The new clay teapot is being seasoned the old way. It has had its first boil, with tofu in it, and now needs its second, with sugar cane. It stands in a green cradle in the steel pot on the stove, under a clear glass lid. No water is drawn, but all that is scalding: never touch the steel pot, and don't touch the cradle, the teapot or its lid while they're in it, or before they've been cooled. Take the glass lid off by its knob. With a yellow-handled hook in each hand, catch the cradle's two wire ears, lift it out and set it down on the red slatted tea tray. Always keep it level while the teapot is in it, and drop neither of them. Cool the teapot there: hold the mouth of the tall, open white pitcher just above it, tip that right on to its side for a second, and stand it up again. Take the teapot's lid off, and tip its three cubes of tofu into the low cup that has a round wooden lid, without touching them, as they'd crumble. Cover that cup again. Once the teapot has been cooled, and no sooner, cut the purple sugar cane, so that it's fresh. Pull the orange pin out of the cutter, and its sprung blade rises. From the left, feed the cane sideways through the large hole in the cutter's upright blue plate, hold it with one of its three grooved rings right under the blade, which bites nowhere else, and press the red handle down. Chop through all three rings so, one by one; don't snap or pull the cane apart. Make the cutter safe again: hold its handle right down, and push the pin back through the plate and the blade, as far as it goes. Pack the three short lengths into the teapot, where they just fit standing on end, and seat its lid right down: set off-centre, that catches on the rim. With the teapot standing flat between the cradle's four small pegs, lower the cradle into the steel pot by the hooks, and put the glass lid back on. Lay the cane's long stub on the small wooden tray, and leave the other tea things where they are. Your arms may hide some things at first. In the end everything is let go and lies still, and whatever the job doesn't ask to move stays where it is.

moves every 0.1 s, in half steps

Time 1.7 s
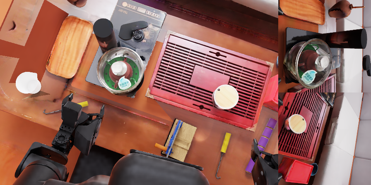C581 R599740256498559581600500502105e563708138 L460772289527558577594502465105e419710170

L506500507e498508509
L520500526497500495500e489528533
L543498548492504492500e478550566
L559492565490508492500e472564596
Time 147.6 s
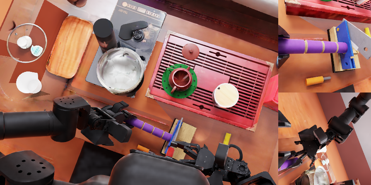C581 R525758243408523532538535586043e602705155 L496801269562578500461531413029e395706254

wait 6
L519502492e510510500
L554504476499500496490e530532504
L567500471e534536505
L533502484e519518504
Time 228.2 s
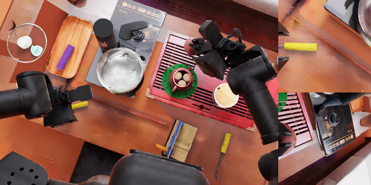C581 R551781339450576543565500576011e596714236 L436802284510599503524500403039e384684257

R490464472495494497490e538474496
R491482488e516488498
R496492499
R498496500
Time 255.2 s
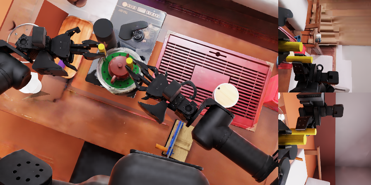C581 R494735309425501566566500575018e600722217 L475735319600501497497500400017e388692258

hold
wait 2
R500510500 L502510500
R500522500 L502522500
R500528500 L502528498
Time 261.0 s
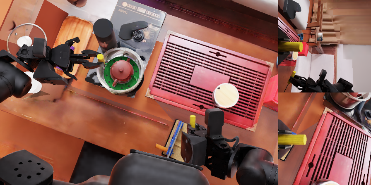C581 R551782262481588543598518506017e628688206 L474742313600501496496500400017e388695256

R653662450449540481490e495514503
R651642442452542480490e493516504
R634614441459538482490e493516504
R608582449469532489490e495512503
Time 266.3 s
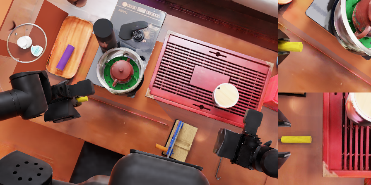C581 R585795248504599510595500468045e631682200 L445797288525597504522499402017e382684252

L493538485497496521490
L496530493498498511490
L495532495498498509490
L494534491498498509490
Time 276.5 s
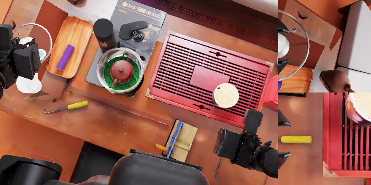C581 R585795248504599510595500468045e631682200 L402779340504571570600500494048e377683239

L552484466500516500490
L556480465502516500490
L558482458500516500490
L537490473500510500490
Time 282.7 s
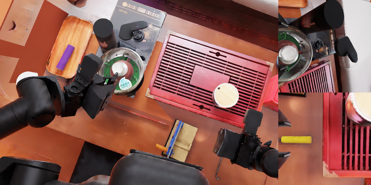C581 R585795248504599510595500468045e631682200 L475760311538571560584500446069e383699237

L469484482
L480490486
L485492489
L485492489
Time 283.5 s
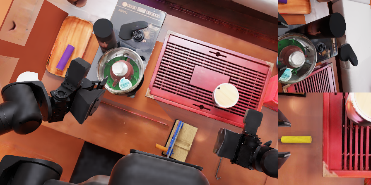C581 R585795248504599510595500468045e631682200 L467757307538571560584500446069e376683238

L490496492
L492496493
L497498495
hold
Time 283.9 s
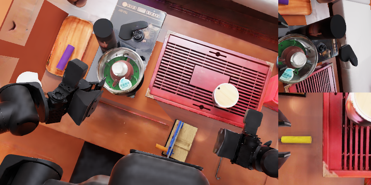C581 R585795248504599510595500468045e631682200 L466756306539571559584500445069e375677240

hold
hold
hold
hold
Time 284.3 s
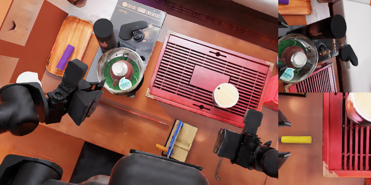C581 R585795248504599510595500468045e631682200 L466756306539571559584500445069e375677240

hold
hold
hold
hold
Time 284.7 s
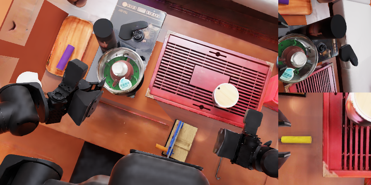C581 R585795248504599510595500468045e631682200 L466756306539571559584500446069e375677240

hold
hold
hold
hold
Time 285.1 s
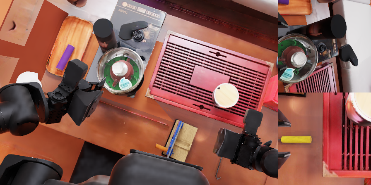C581 R585795248504599510595500468045e631682200 L466756306539571559584500446069e375677240

done
